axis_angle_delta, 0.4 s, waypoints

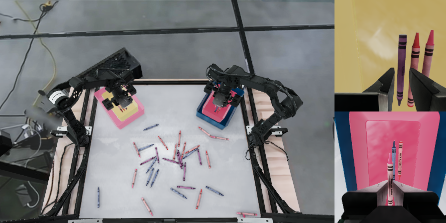R 201 -274 97, 0 -1 -100, -52 -85 1, 7. L 224 265 31, 0 0 -100, -60 80 0, 16. Camera -296 10 1036, 42 0 -91, -1 -100 0

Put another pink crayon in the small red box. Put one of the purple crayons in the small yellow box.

right position: 1.5 -0.4 -6.1; rotation: 0.02 -0.56 -0.83 0.7; gripper: 0.0
left position: 0.0 0.0 0.1; rotation: 0.19 0.23 0.95 0.1; gripper: 1.6
